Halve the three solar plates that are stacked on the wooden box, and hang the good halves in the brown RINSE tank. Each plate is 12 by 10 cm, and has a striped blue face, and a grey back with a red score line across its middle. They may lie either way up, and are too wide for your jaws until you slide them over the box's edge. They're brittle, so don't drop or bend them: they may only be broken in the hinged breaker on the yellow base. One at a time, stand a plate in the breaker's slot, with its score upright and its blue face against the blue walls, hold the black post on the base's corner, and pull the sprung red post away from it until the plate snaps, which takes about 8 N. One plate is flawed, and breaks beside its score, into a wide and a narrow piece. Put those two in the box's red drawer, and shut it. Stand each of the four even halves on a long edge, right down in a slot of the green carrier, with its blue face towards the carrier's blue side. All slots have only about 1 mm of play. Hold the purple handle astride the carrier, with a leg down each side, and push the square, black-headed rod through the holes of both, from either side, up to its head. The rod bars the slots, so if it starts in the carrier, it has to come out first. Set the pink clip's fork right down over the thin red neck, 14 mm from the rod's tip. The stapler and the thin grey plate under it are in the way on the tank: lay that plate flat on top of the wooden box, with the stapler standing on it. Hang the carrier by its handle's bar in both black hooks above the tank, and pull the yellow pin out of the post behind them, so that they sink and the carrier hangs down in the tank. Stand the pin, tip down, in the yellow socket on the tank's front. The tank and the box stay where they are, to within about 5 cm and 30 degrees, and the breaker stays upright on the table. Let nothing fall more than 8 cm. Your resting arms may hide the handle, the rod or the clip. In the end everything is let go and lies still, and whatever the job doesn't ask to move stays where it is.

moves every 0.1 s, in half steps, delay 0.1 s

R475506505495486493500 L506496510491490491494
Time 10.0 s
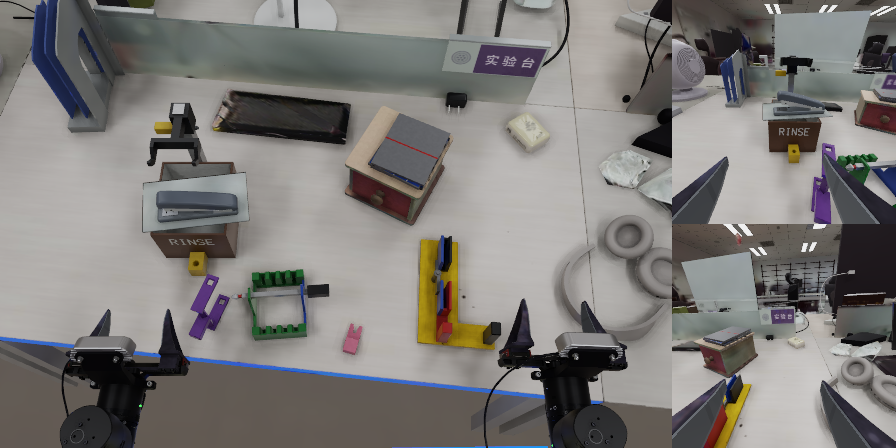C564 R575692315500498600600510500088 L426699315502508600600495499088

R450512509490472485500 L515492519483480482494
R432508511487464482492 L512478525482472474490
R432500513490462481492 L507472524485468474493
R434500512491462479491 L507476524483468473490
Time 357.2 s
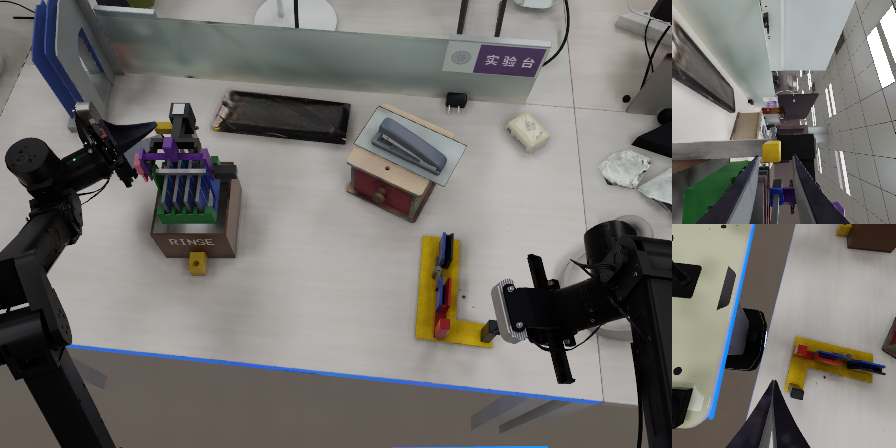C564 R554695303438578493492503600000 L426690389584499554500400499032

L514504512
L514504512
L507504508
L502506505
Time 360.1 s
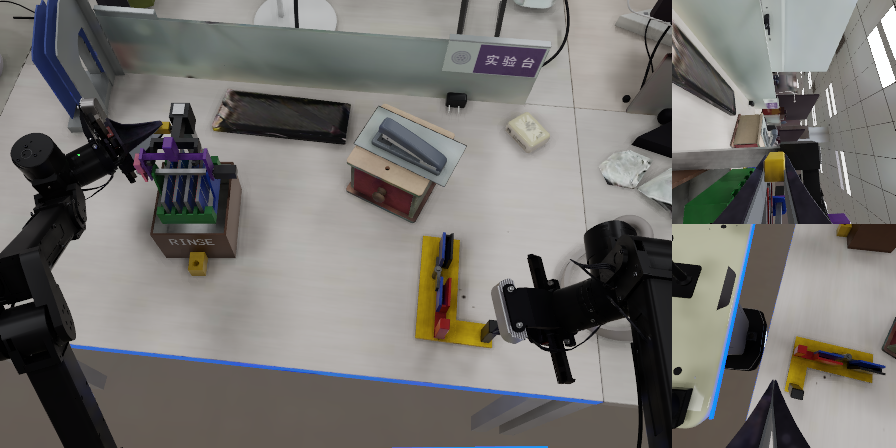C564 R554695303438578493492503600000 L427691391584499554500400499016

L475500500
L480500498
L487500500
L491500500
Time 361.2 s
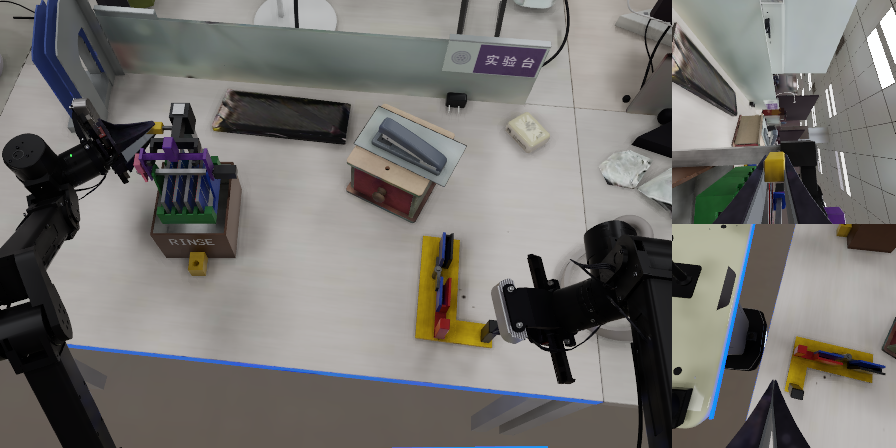C564 R554695303438578493492503600000 L424691391584499554500400499016

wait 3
L487500500
L475500500
L469500499
L475496500
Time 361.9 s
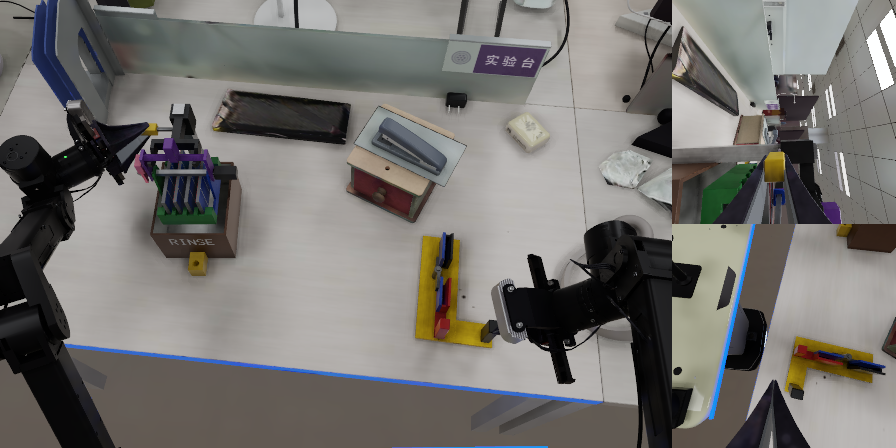C564 R554695303438578493492503600000 L420691391583499555499400500016

L496496500
L500500500
L500500500
L496498500
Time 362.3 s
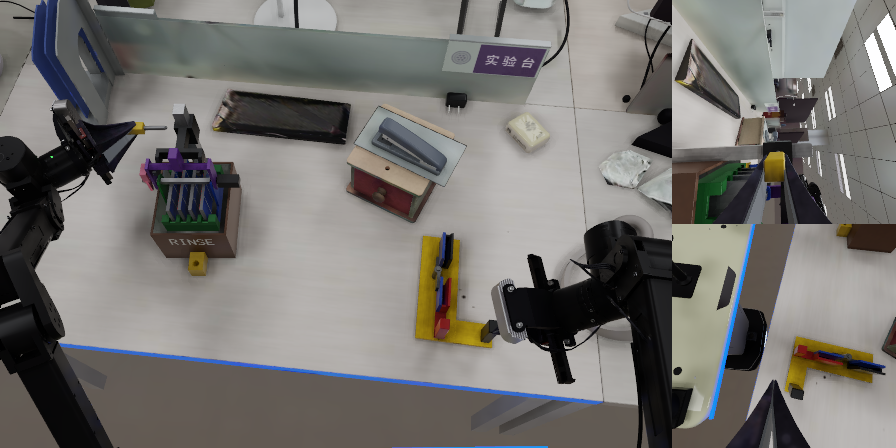C564 R554695303438578493492503600000 L416691391583499556499400499016

L494498499
L496498500
L498498499
hold
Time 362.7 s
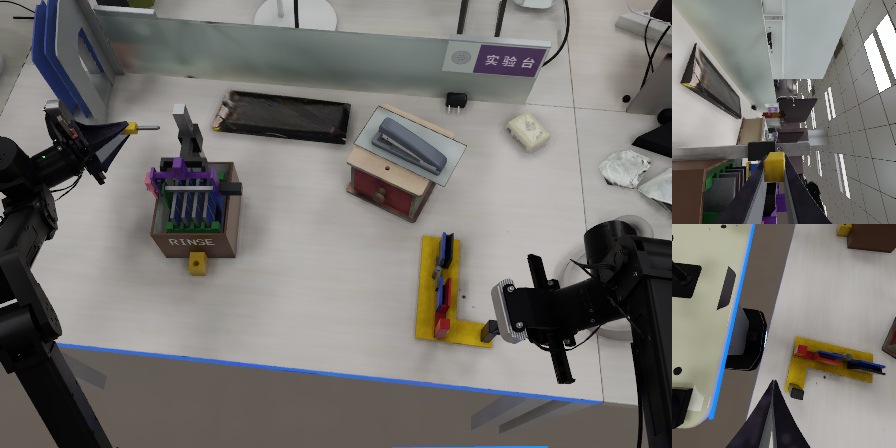C564 R554695303438578493492503600000 L413691391583499556499400499016

L507500499
L511500501
L511498501
L511498501
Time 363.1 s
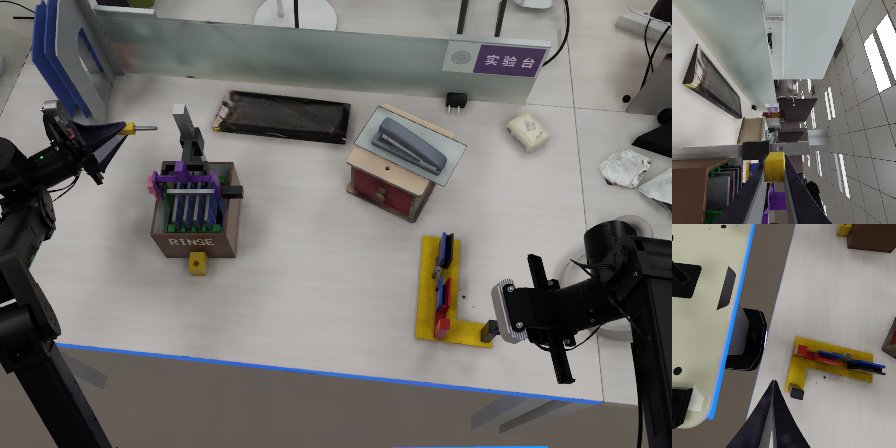C564 R554695303438578493492503600000 L412691391583499556499400499016

L511498501
L512500500
L512500500
L512500500
L512500500
L512500500
L509500500
L506500501
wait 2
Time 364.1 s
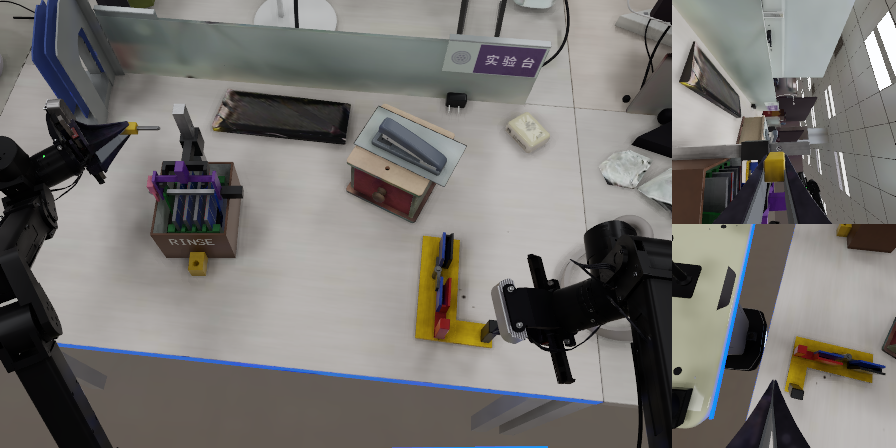C564 R554695303438578493492503600000 L413691391584499555499400499016

hold
L503490481501500507490
L503480461500500513490
L504470447502500517490
L503468445506500519490
L505482448501502519490
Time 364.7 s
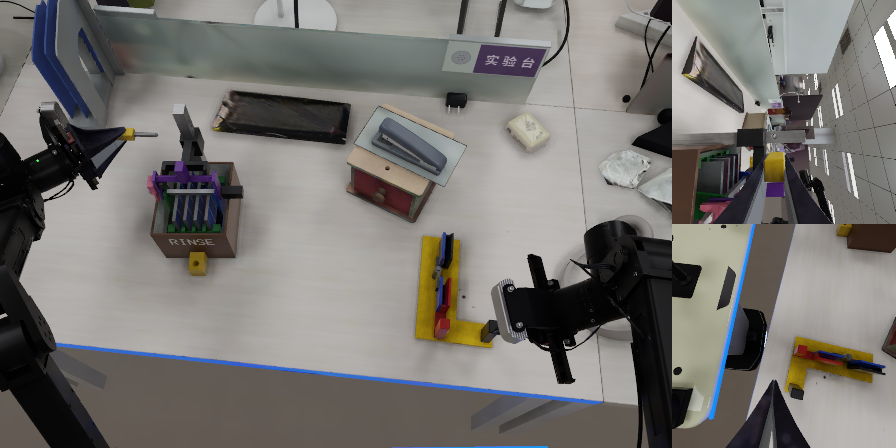C564 R554695303438578493492503600000 L414687384583505555507400499016

L507486449499502518490
L507486449501500519490
L506482451503500520490
L513488448501500528490
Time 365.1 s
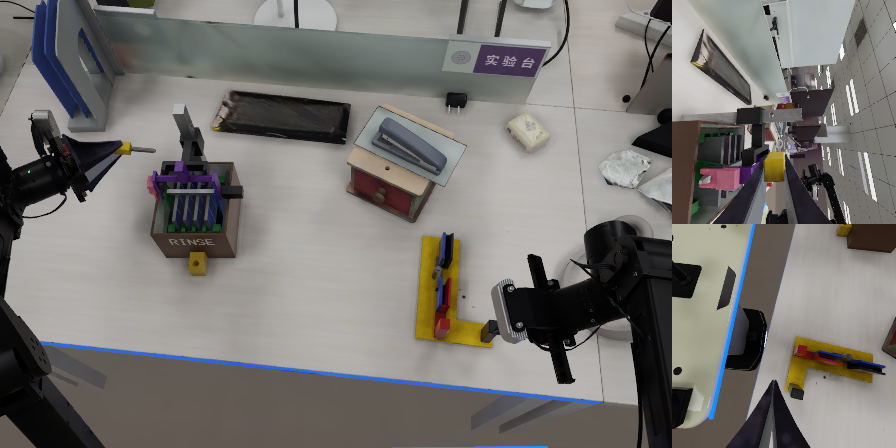C564 R554695303438578493492503600000 L415684376583515555518402500016

L518496442500500534490
L524506443501500539490
L528514449502502542490
L527520455499500543490
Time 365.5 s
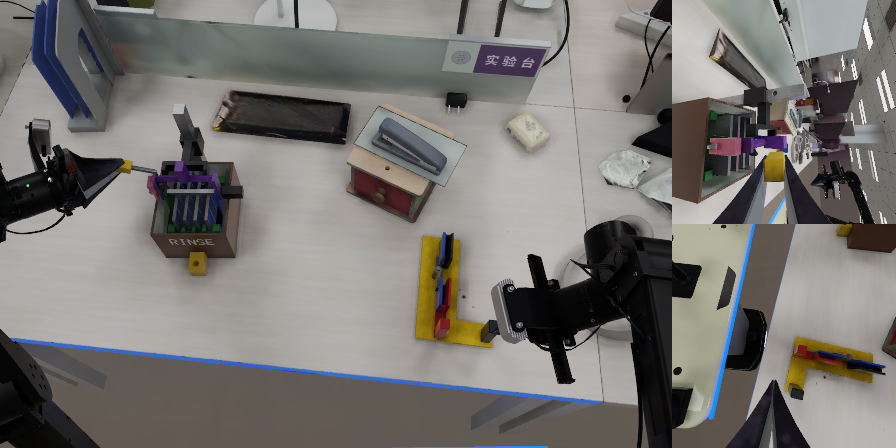C564 R554695303438578493492503600000 L418684366577532555539408500016

L526520457498500542490
L527518458500500541490
L526520457500502541490
L525520459499500540490
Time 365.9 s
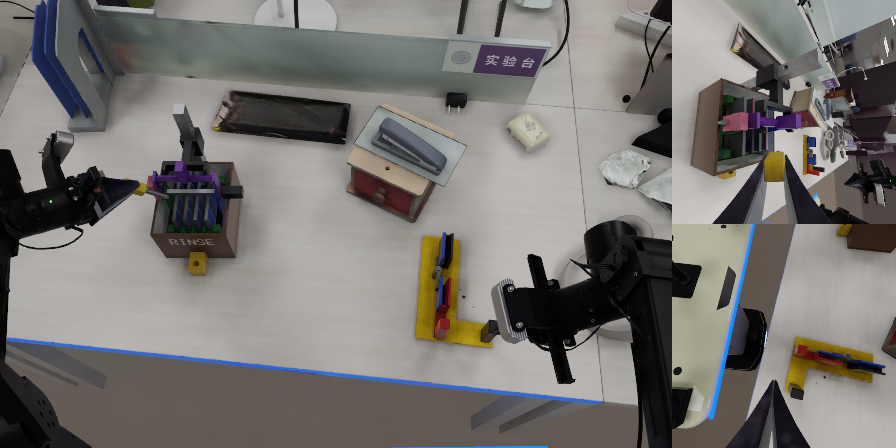C564 R554695303438578493492503600000 L423687358566552555562422500016

L522520460498500542490
L523520458498500542490
L521520457498500542490
L519524460499498540490
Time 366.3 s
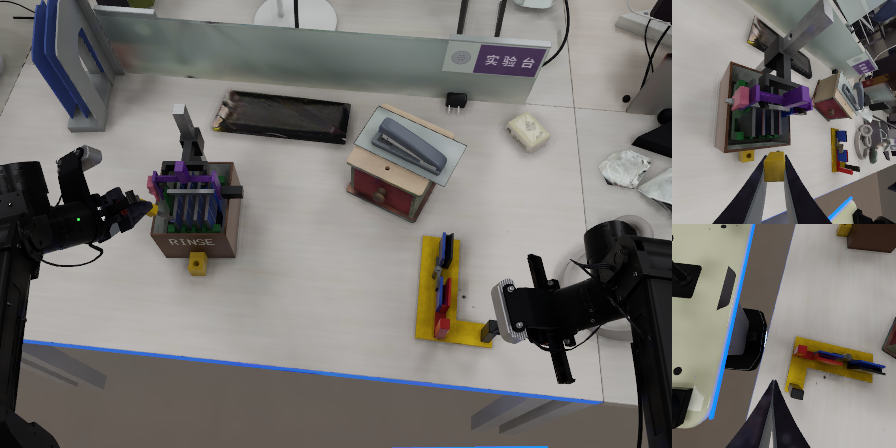C564 R554695303438578493492503600000 L428691351549568554581441500016

L519526465499498540490
L518534476499498543490
L515540485499498543490
L511552497499498543490
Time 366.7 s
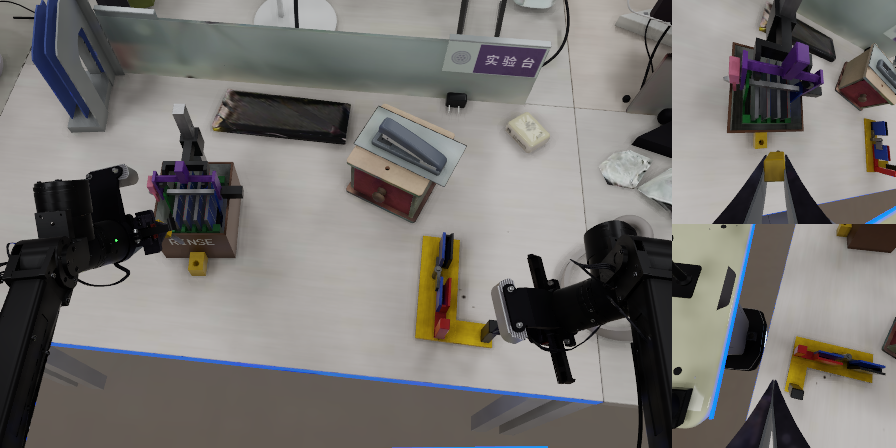C564 R554695303438578493492503600000 L433696345530579553593464500016

L509558505499498543490
L506556510502498538490
L503550511502498530490
L500538512500498525490
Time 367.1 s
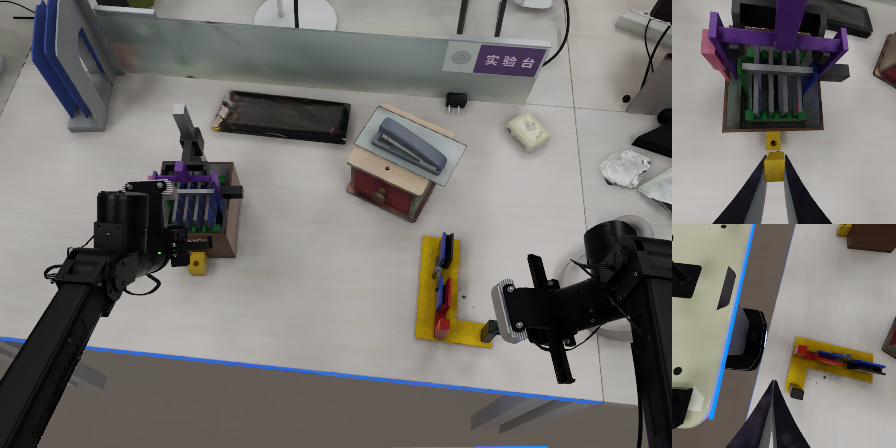C564 R554695303438578493492503600000 L435707345510584553599488500016

L500526509501498519490
L498522504500500512490
L497522501501500507490
L497522501
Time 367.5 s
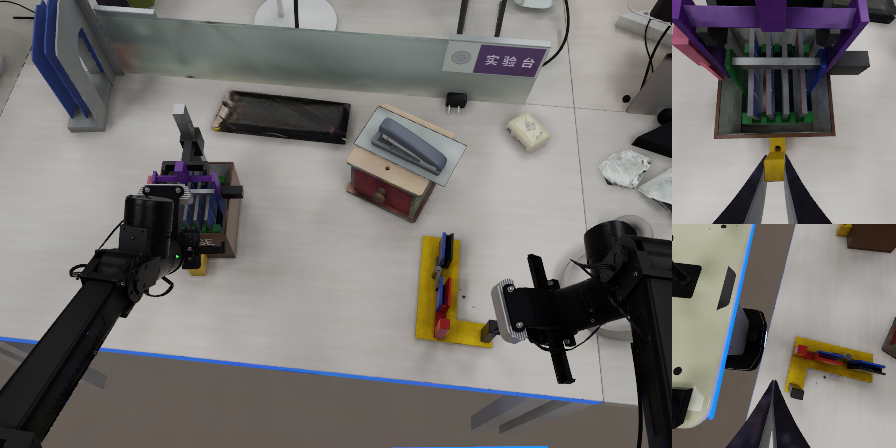C564 R554695303438578493492503600000 L436712346502585553600498500016

L497520501
L497518501
L498518499
L498518499500500504490
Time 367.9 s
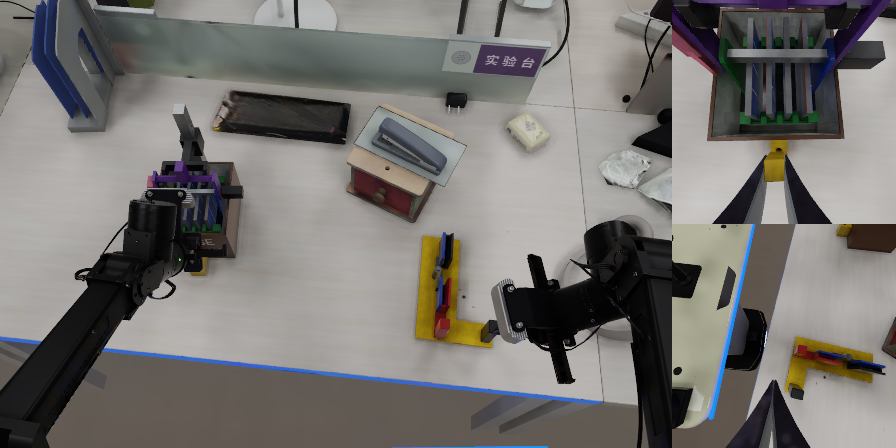C564 R554695303438578493492503600000 L436715346501584554600498501016

L498512499
L496508498
L496504498
L496504498
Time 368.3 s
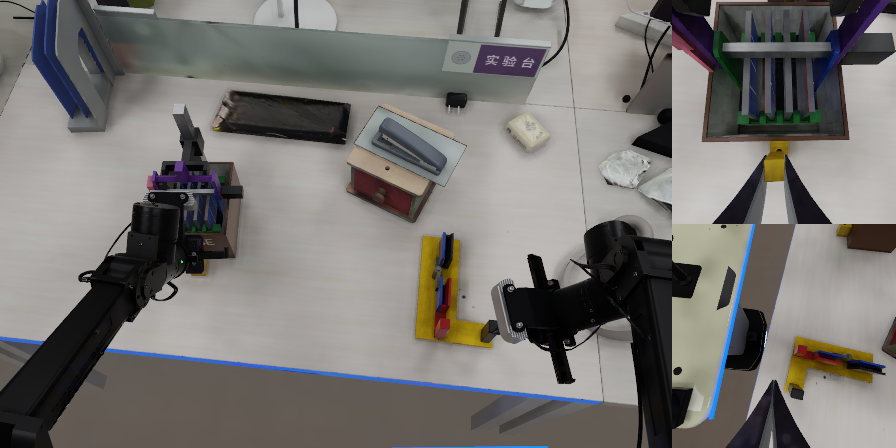C564 R554695303438578493492503600000 L436717347500584554600499501016

L496504498
L498504499
hold
hold
hold
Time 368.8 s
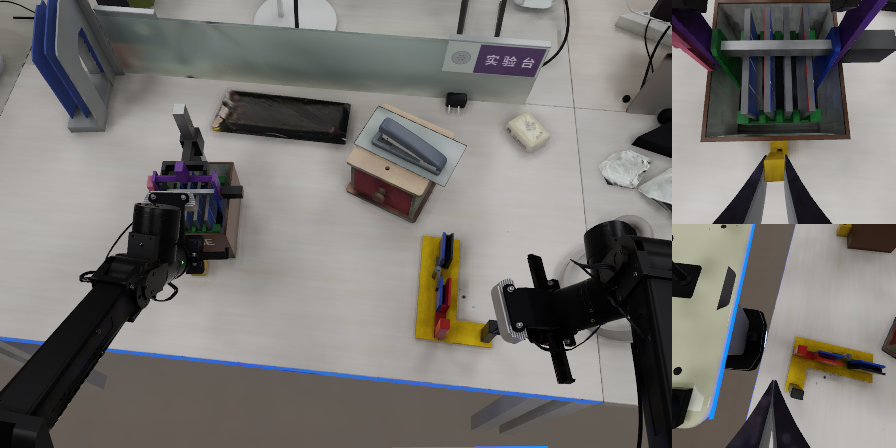C564 R554695303438578493492503600000 L436717346500584554600500500016

hold
L499502497498500499490
L501502494496500495490
L503506495496500495490
L503508495
L501506498
hold
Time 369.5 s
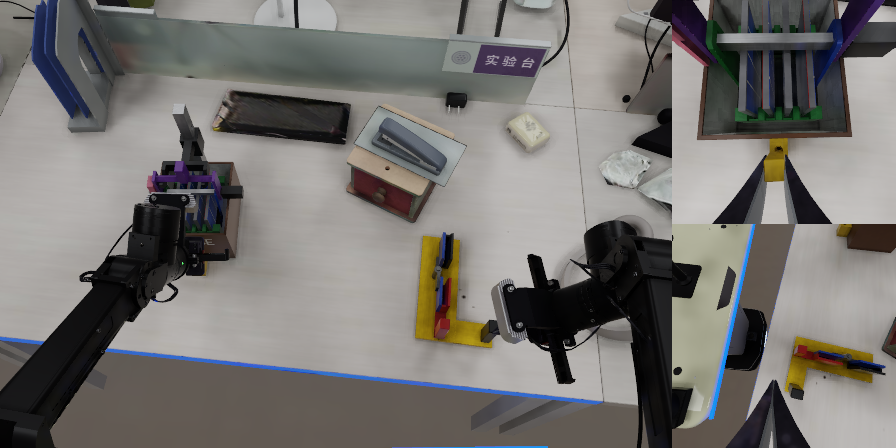C564 R554695303438578493492503600000 L436718346500585552600499500016

hold
hold
hold
L502508501
L502516501
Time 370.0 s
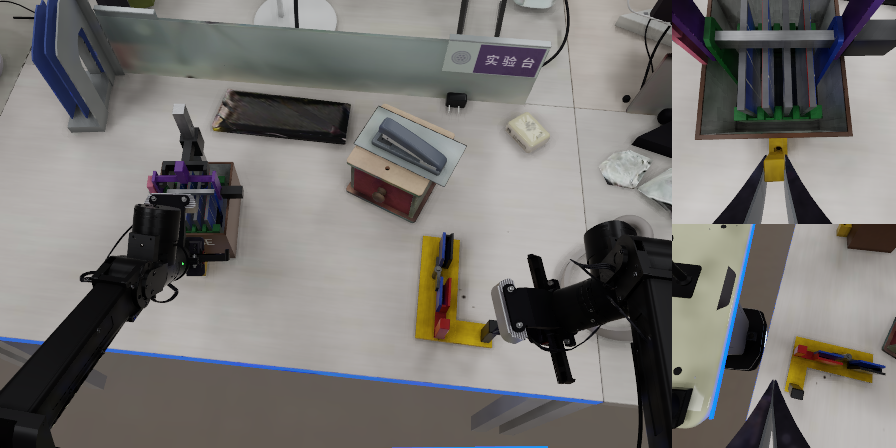C564 R554695303438578493492503600000 L436718346501585552600499500016

L502520501
L500518500
L501518498
L501518498
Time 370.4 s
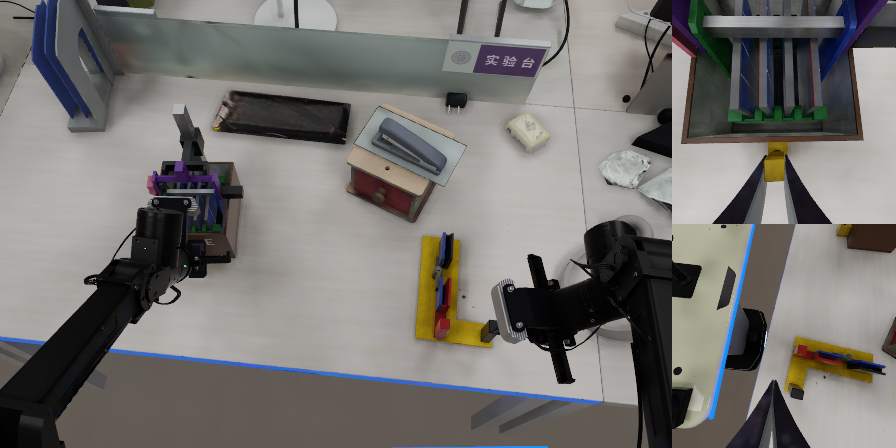C564 R554695303438578493492503600000 L436722346501585553600499501016

L501518498
L501516498
L501512498
L501506498
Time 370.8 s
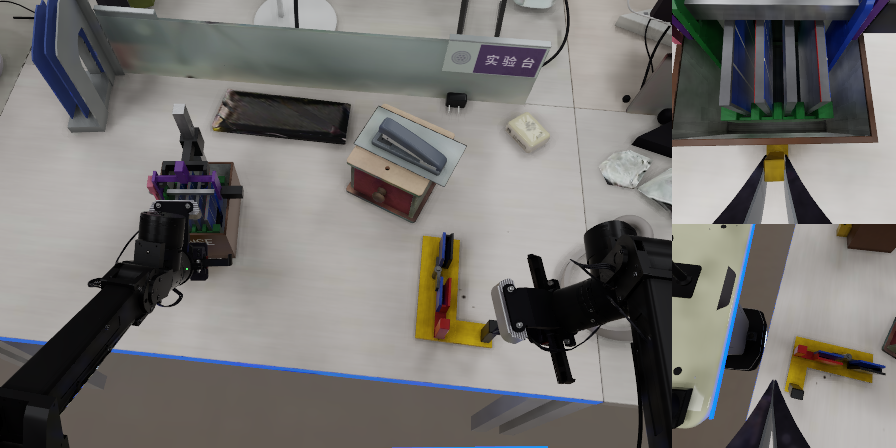C564 R554695303438578493492503600000 L436724346501585553600499501016

hold
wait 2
L501502498500500500517
L501502498500500500517
L501500498500500500514
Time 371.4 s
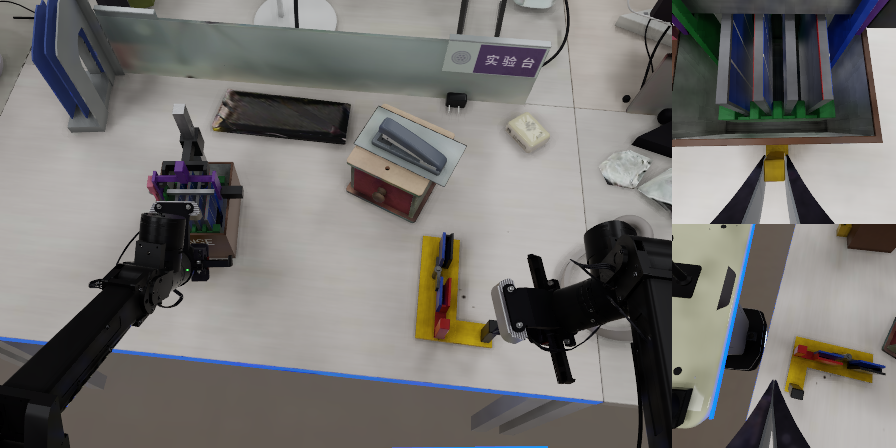C564 R554695303438578493492503600000 L436725346501585552600499501024

hold
hold
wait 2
R500500500500500500515 L500478479
R500500500500500500515 L499460456
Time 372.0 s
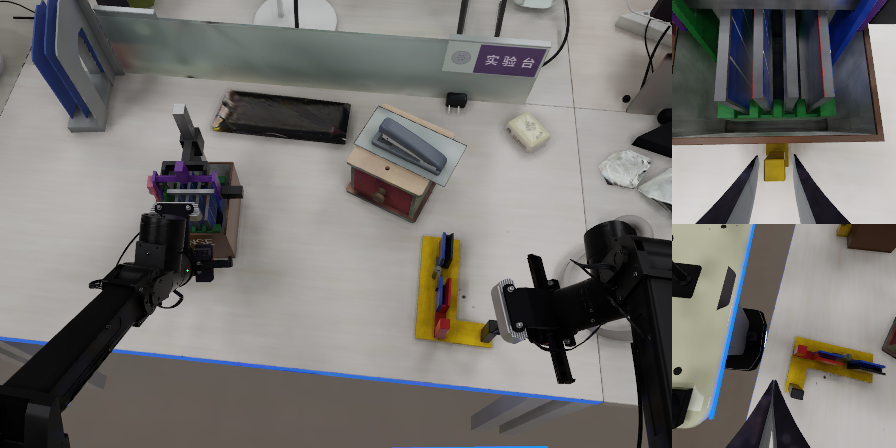C564 R554695303438578493492503600002 L436725345501585552600499501032

R500500500500500500526 L498450442500500500515
R500500500500500500517 L499456436497500501515
R500500500500498500508 L497464439495500502508
L495478459
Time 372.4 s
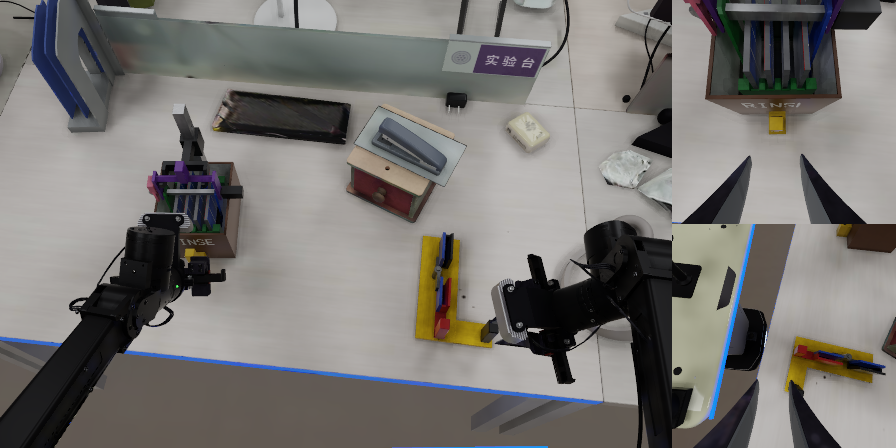C564 R554696303438578493492503600029 L436715336502584554600497500046

R500500500500500500516 L496484466496498503514
R500498500501500498516 L496482466497498501514
R500498500501500498508 L495480468499498502508
L496486473
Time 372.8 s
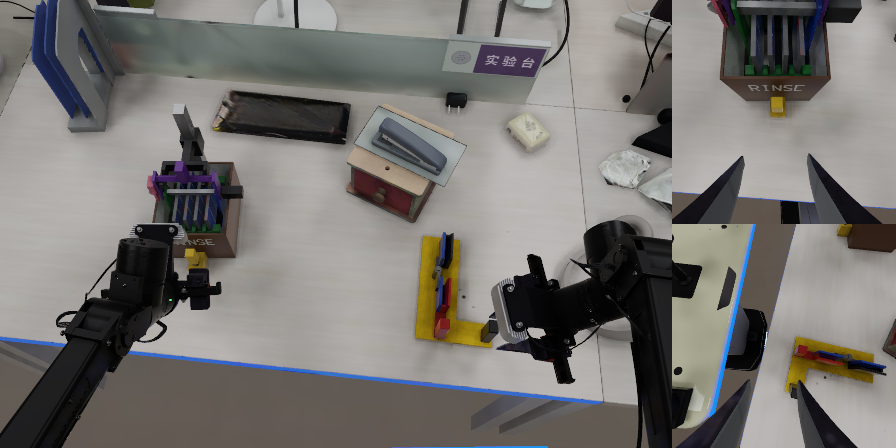C564 R554696303438578492492503600044 L436711330502585553600498501059

L496490477
L496492482
L497492485
L497492485
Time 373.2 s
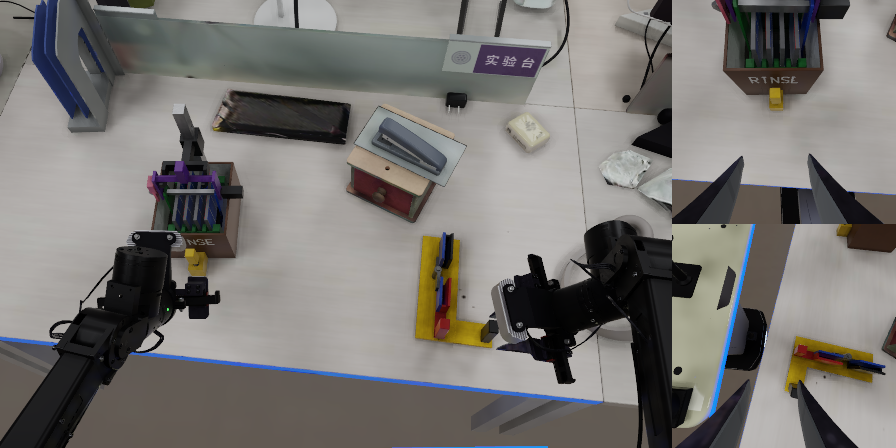C564 R554695303438578493492503600045 L436708325502585553600498500060

L496490486
L496490486
L498494492
L496496498
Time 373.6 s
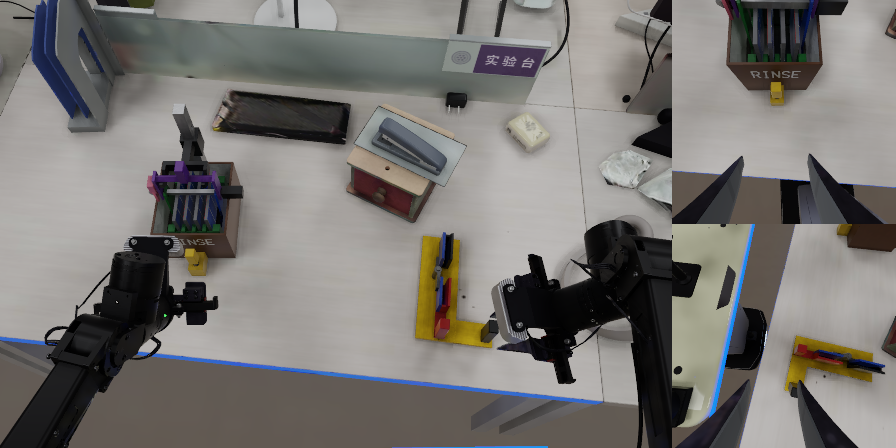C564 R554695303439579493492503600045 L436707323502585552600498500060

L497498501
hold
L497498501
L497498501
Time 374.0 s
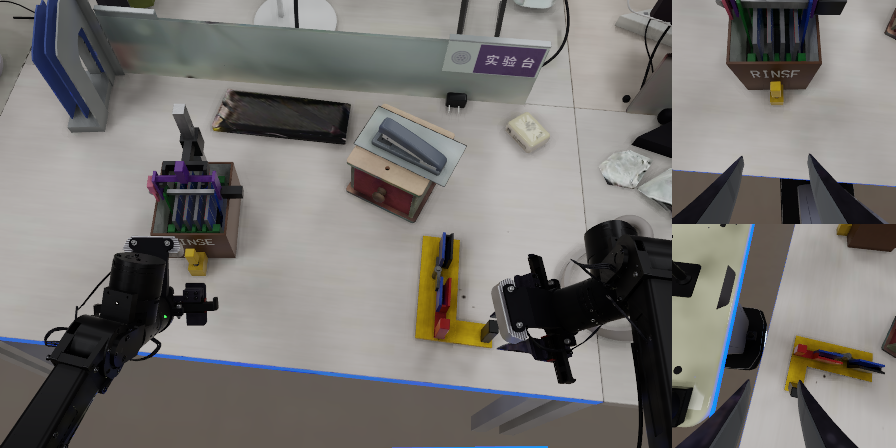C564 R554695303439579493492503600045 L436707323502585552600498500060

L497498501
hold
hold
hold
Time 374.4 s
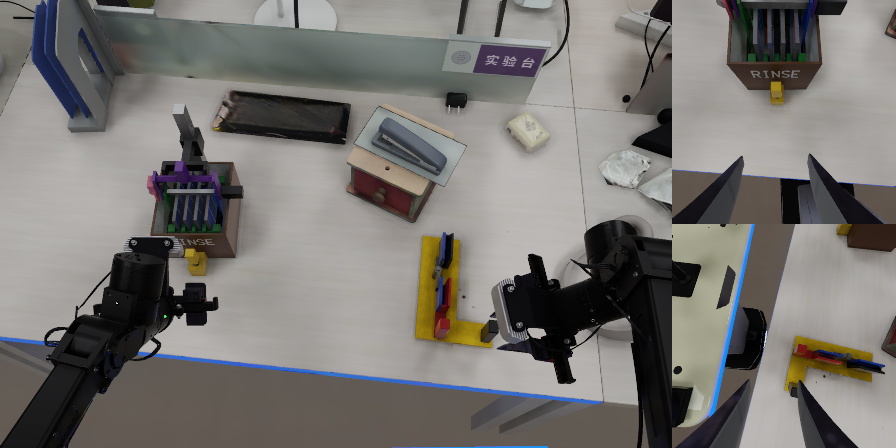C564 R554695303439579493492503600045 L436707323502585552600498500060

hold
hold
hold
hold
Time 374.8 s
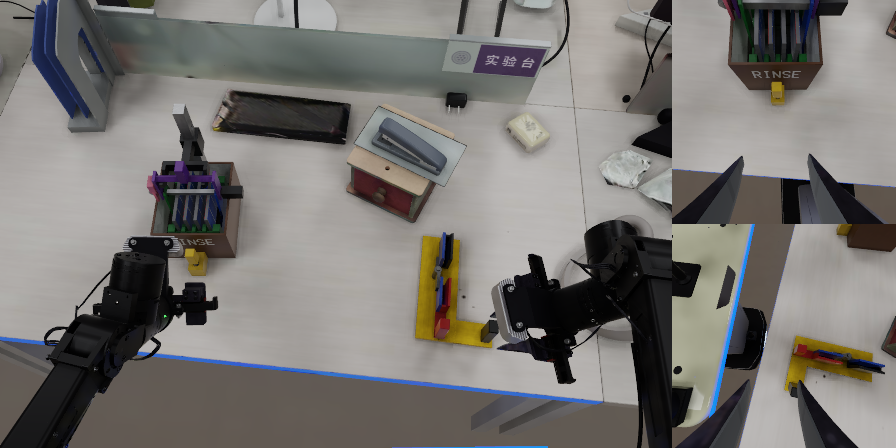C564 R554695303439579493492503600045 L436707323501585552600498500060

done
